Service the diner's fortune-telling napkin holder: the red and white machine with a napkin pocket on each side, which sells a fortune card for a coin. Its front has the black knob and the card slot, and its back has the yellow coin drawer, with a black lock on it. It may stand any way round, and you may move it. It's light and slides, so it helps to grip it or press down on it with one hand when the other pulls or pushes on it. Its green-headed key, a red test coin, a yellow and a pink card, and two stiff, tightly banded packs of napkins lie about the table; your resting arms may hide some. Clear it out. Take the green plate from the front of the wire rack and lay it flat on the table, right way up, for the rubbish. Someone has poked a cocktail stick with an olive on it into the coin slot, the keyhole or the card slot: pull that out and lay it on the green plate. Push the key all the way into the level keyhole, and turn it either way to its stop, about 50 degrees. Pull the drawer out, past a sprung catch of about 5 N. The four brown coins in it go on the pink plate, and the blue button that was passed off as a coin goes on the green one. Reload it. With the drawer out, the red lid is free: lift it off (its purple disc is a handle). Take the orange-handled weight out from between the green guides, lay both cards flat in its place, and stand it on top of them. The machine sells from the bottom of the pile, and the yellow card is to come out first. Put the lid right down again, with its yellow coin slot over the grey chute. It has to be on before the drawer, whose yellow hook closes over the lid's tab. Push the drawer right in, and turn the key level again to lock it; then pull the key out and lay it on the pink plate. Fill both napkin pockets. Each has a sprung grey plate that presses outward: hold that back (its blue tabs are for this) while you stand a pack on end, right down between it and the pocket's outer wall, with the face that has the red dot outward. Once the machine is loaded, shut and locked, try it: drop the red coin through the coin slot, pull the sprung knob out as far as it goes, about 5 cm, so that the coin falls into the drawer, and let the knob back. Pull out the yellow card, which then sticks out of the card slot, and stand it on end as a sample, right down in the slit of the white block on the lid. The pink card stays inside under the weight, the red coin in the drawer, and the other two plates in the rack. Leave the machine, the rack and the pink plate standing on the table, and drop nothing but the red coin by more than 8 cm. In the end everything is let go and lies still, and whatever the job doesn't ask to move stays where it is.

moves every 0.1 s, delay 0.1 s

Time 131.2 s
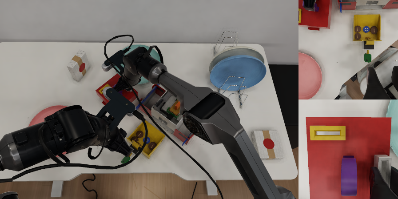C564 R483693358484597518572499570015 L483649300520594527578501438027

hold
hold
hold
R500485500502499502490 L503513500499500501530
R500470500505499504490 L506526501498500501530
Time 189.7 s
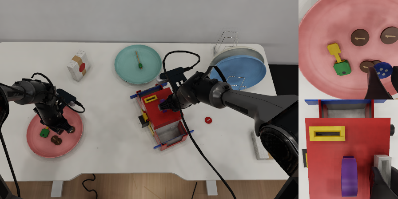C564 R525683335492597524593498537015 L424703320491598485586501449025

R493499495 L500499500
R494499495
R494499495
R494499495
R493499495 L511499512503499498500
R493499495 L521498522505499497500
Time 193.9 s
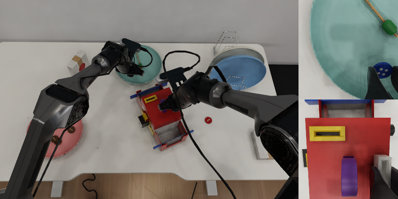C564 R525683335492597524593499537015 L485707384514595528591499458025

R494499495 L504505507504500499500
R494499495 L504507507504500499500
R494499495 L503509506503500500500
R494499495 L503507505
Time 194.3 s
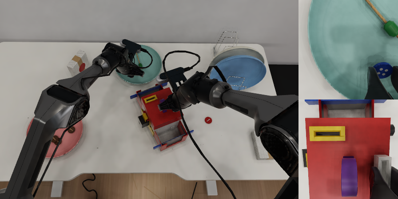C564 R525683335492597524593499537015 L485709385514595529591499458025

R494499495 L503503506503500500500
R494499495 L504499506504500499500
R494499495 L504497507504500499500
R494499495 L504498506503500499500
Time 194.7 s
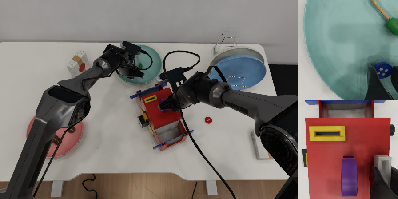C564 R525683335492597524593499537015 L485711385514595529591499458025

R494499495 L503498505
R494499495 L503498504
R494499495 L503499503
R494499495 L502500502
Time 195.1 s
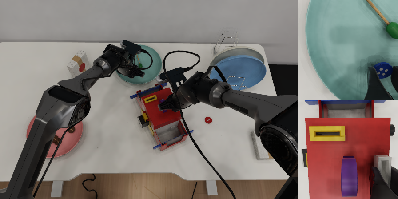C564 R525683335492597524593499537015 L486710386515594531591499458025

R494499495
R494499495
R494499495
R494499495
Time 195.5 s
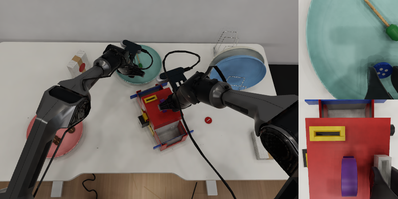C564 R525683335492597524593499537015 L486710386515594531591500458025

R494499495
R494499495
R494499495
R494499495 L500500499500500500516
R494499495 L500500499500500500516
R494499495 L500500500500500500510
R494499495
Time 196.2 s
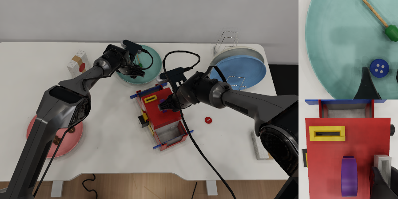C564 R525683335492597524593499537015 L486710386515594531591500458040

R494499495
R494499495
R494499495
R494499495
R494499495
R494499495 L500481497
R494499495 L500461494
R494499495 L494448493
